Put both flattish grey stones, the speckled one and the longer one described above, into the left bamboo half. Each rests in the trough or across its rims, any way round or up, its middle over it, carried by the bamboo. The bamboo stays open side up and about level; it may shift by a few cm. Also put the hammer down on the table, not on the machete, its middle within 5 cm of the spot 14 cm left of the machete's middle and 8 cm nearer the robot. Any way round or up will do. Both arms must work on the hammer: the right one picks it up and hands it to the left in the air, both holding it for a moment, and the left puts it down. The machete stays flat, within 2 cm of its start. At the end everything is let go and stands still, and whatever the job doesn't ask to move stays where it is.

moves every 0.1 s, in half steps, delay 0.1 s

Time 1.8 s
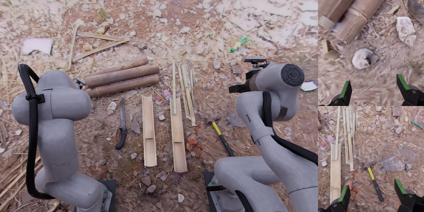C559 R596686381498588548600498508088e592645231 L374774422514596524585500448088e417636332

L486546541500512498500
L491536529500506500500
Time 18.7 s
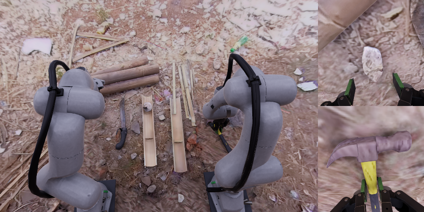C559 R597798377511594467594501534025e585634342 L394781421500600500596500473078e425641336

hold
hold
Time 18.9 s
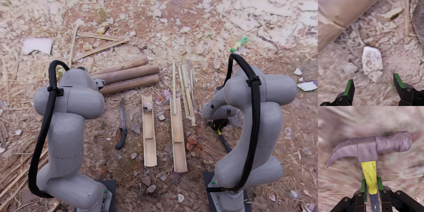C559 R597798377511594467594501534025e585634342 L394781421500600500596500473078e425641336

L500510498
L500520498
L498540496500502500500
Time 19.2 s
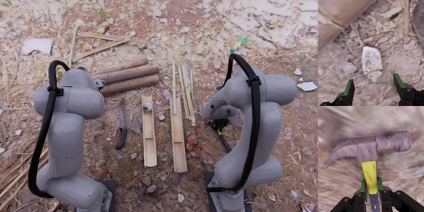C559 R597798377511594467594501534025e585634342 L394783420500600499596500473078e425642337

L500554496
L500556500
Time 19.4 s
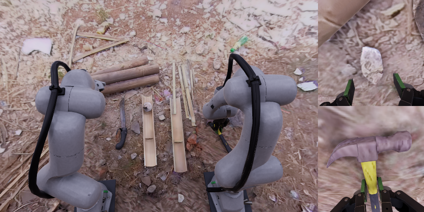C559 R597798377511594467594501534025e585634342 L394788419500600499596500472078e425644339

L500550502502502500500
L500538504
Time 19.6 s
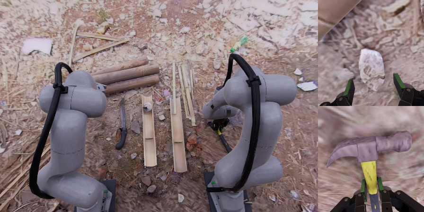C559 R597798377511594467594501534025e585634342 L394794419500600499596500472078e425647342

L500534502
L500522504
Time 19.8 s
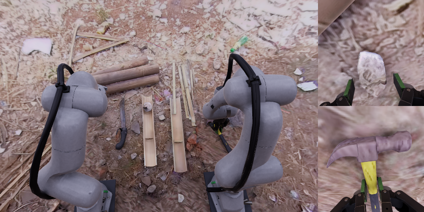C559 R597798377511594467594501534025e585634342 L394797419500600499596500472078e425649344

L500512504
L500504504500500500460
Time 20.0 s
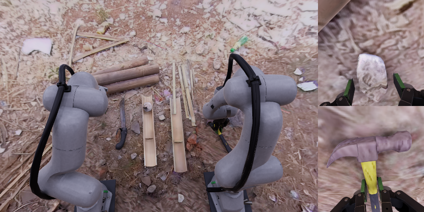C559 R597798377511594467594501534025e585634342 L394799419500600499596500472078e425650344

L500504502500500500460
L500504502500500500460
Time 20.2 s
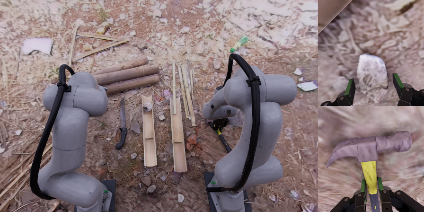C559 R597798377511594467594501534025e585634342 L394799419500600499596500472070e425650344

L500502502500500500460
L502500502502500498460
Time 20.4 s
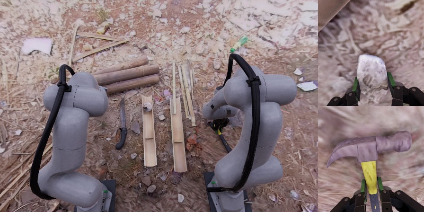C559 R597798377511594467594501534025e585634342 L394799419500600499596500472053e425651345

L500500500500500498460
L500500500500500500460
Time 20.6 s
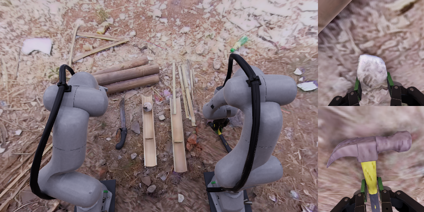C559 R597798377511594467594501534025e585634342 L394799419500600500596500472050e425651345

L500500500500500500460
hold
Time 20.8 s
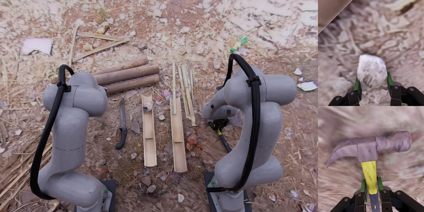C559 R597798377511594467594501534025e585634342 L394799419500600500596500472050e425651345

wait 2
R500490500 L500494500
R500478500 L500488500
R500446500 L500472500
R500418498 L500460498
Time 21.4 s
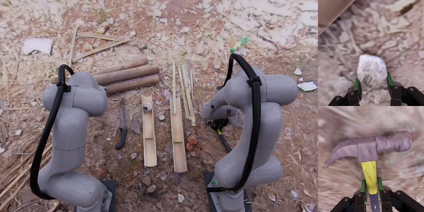C559 R597795378511594468594501534025e585631339 L394797420500600500596500472050e425649344

R500398498498502498490 L504446496
R500396498498506498490 L509442495
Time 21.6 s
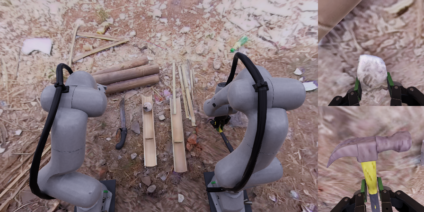C559 R596785378511594468594500534025e586627331 L394792420500600500596500472050e425646341

R492410499498518498490 L525442488500498502490
R488422501498530500490 L536448483500496502490
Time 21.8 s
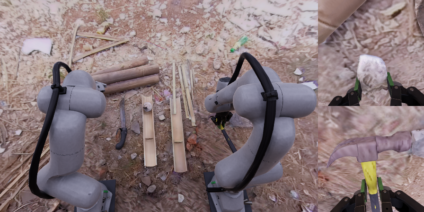C559 R596775378510594468596499528025e587623323 L396786419500600500596500472050e426642337

R478446502498542502490 L557460476500494500490
R473456505498552502490 L565468474498492500490
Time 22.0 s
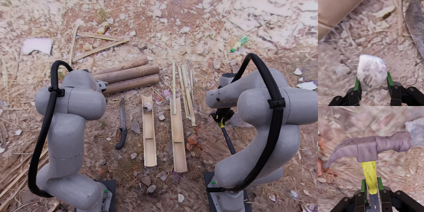C559 R594771378506594467599500517025e588621319 L400783418500600500597500474050e427640334

R469466505498556500490 L577478470498490500490
R469468507498556500490 L588484467500490502490
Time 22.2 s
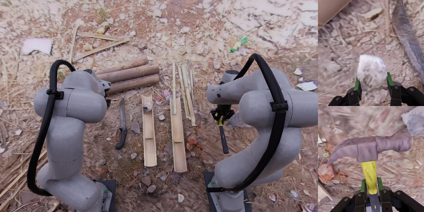C559 R591767379497594466600500491025e588620317 L410779414501600499598499478050e430636329

R467476507500556502490 L592492463500490502490
R467480507500558502490 L590494465502490502490
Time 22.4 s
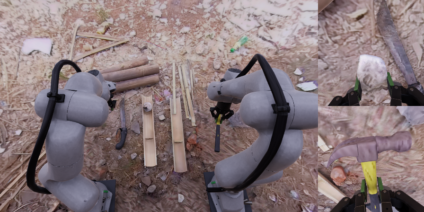C559 R587765380490594467595500470025e588620315 L420779410500600499598500482050e433634326

R469486505500558502490 L588496469500488500490e513486471
R469488507500556500490 L588496469500488500490e513486473
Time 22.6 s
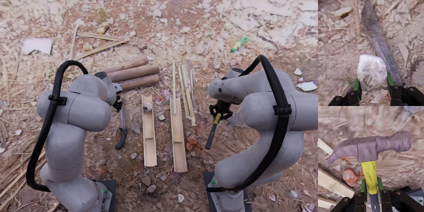C559 R584764381483594470586500450025e589620314 L430778407500600500599500486050e435633323

R467490507500556502490 L588496467500490500490
R467488507500556502490 L592498467502490500490
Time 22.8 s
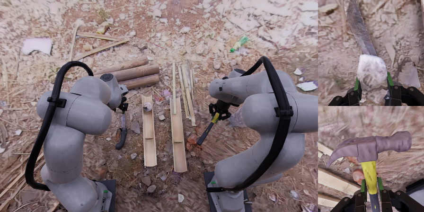C559 R581764382477594474574499432025e589619313 L439778404501600499600499490050e437632320

R465488509500556502490 L594500465502490502490
R465488509500556500490 L592500469500488502490
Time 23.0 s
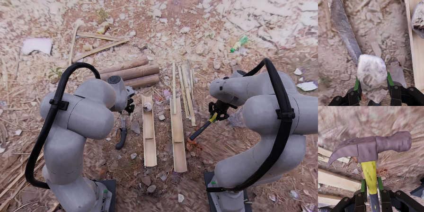C559 R578764383472594480557499418025e589619311 L449779400500600500600500494050e440632318

R463490508502558500490 L590500469500488500490
R463490506502558500490 L588504469500490500490
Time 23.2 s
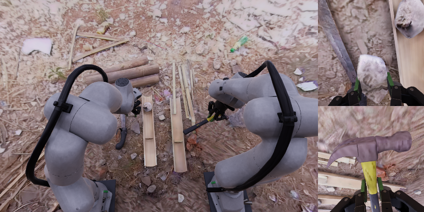C559 R576763384469594485543499410025e589618309 L457779398500600500600500498050e443632316

R465490507502556502490 L585510470500490500490
R465488509500556502490 L585514474502490500490
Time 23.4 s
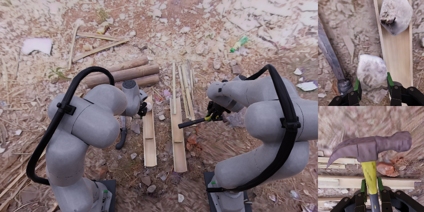C559 R572763384467594494517500401025e588618306 L468779393500600499600500502050e447632314

R469488511502550502490 L568512481502492500490
R469490507502544502490 L554510483500494500490
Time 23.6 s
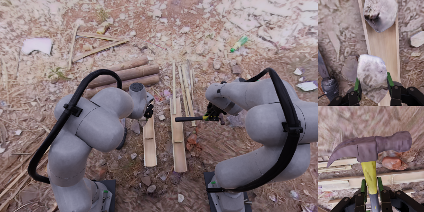C559 R570763385466594499502499400025e588618304 L474781391500600500600500505050e449633313

R477490506502530502490 L533506489
R483492504500518500490 L525504494500496500490
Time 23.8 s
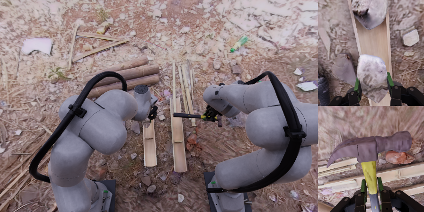C559 R568763386466594504487500401025e588617303 L479782389500600500600500506050e451634312

R489490505500508502490 L512500499
R494492501 L506498501e493498505
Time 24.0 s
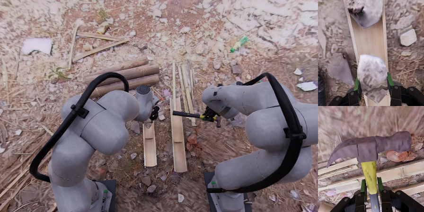C559 R567762386467594506481500402025e587617302 L481782389500600500600500508050e452635312

R496492500 Le491498507
R496492502
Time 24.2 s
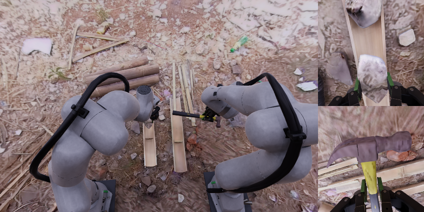C559 R567763386467594506481500402025e587617302 L481782389500600500600500508050e452634313

R496490504
R496490504
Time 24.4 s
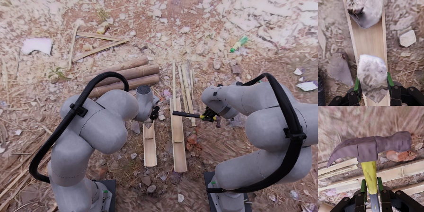C559 R567762386467594506481500402025e587617302 L481782389500600500600500508050e451634313

R496494500
hold
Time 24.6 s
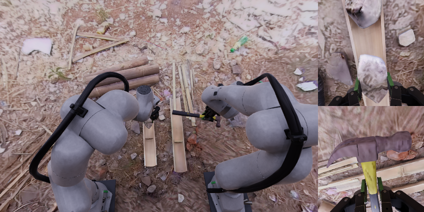C559 R566762386466594506481500402025e588617302 L482782389500600500600500508050e451634313

hold
hold
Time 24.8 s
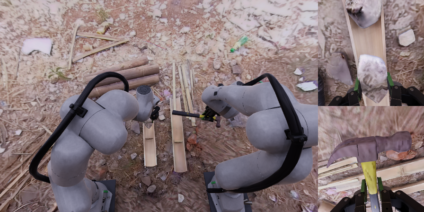C559 R566762386466594506481500402025e588617301 L481782389500600500600500508050e451634313

hold
L500512500
L500524500
L502542500
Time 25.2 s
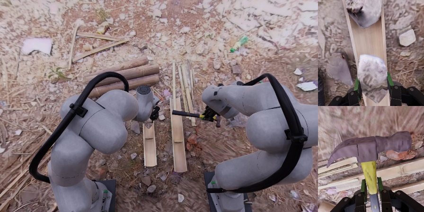C559 R566762386466594506481500402025e588617301 L481784389499600500600501508050e452635314

L504550502
L504536502
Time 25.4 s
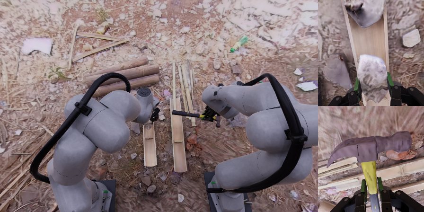C559 R566762386466594506482500402025e588617301 L481787389499600500600501508050e454637315

L504518504
L504504502498500498520
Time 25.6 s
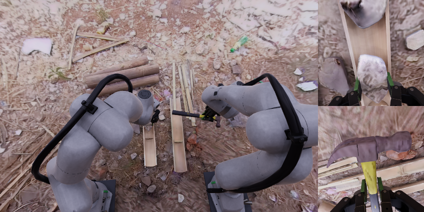C559 R566761386466594506482500402025e588617301 L481791389499600500600501508050e455639317

L502504500498500498520
L500504500500502500520
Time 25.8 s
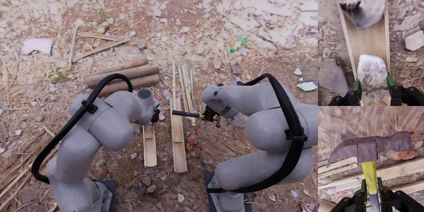C559 R566761386466594506482500402025e588617301 L481791389500600500600500508057e455639317

L502504500500502500513
L502504500
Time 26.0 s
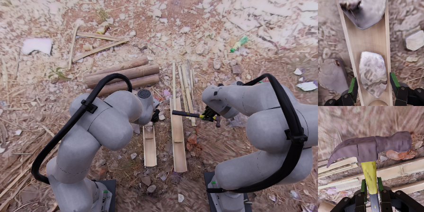C559 R566761386466594506482500402025e588617301 L481791389500600500600500507070e455639317

hold
hold
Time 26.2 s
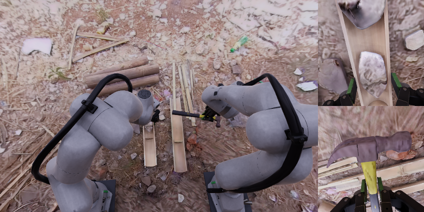C559 R566761386466594506482500402025e588617301 L481791389500600500600500508070e455640317

hold
hold
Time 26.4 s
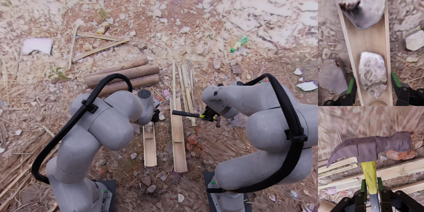C559 R566761386466594506482500402025e588617301 L481792389500600500600500507070e455640318

hold
hold
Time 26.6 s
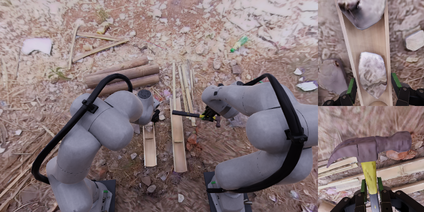C559 R566761386466594506482500402025e588617301 L482791389500600500600500507070e455639317

hold
L500488500
L500478500
L500450498498496500500
L496432498498492502500
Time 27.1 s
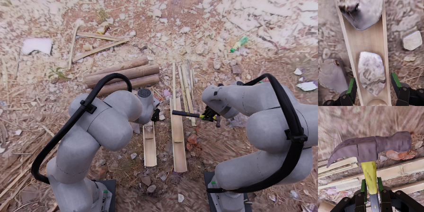C559 R566761386466594506482500402025e588617301 L482787389501600499600499509070e453637315

L496412498494482501500
L496406500492474501500
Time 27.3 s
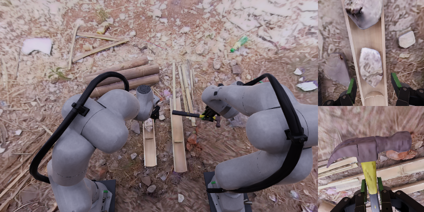C559 R566761386466594506482500402025e588617301 L482778389501600498599500515070e450633312

R498500502 L498404504488462499500
R496500502 L499406506484454496500
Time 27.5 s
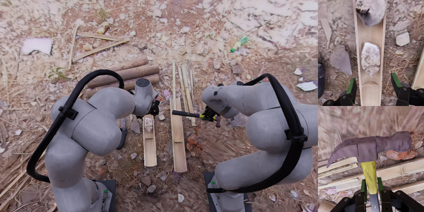C559 R566761386466594506482500402025e588617301 L482768390502600494596499528070e445629309

R476500504 L500414504482450494500
R455500504 L501418506485448492500
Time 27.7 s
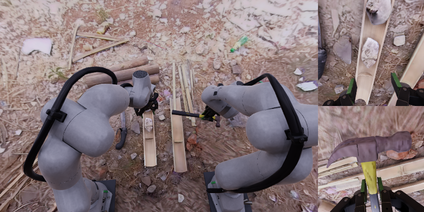C559 R565761386466594506482500402025e587617301 L482761391505599490591500542070e442627307

R421502508 L502438504485448490500
R402504510 L502454504485450490500
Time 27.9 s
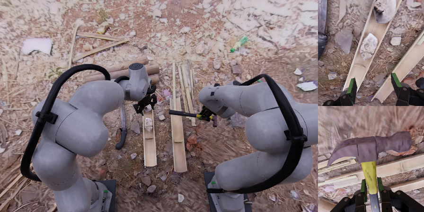C559 R559761387465594506482500402025e586617302 L482753391511598486581499559070e438625306

R384506513 L501480506487450489492
R378504514 L503490506489448487492
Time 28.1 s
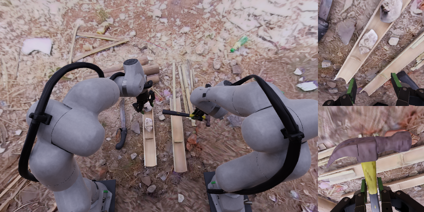C559 R548761387465594506482500402025e584618304 L483749392518597483568500573069e436625306

R376504516 L501496506491448485489
R376504516 L501496506493448485495
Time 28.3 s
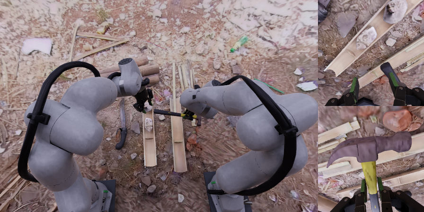C559 R531761389465594506482500402025e579619309 L483748393528595484548500588061e434624306

R376504514 L504496504495454485492
R378504514 L502500504495462487500
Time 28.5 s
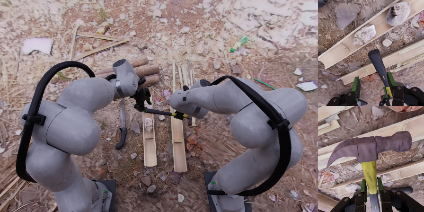C559 R518761390465594506482499402025e575620312 L484748394536593488532500595056e432623305

R394502514 L500500504497474492500
R408502513 L500498502498484496500
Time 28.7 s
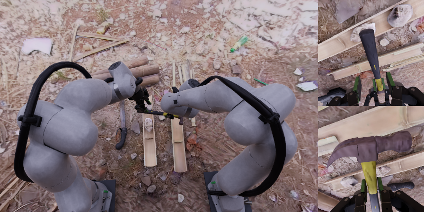C559 R506761391465594506482499402025e571622316 L484748395540591490522500598053e431623305

R441504510 L500498498500492498500
R459504506
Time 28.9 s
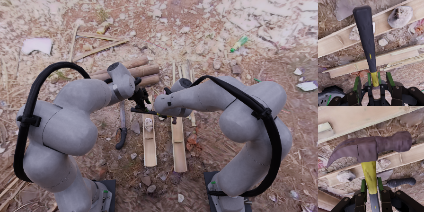C559 R499761392466594506482499402025e568623318 L484747395541591492519500598053e431623304

R485504505
R496502504
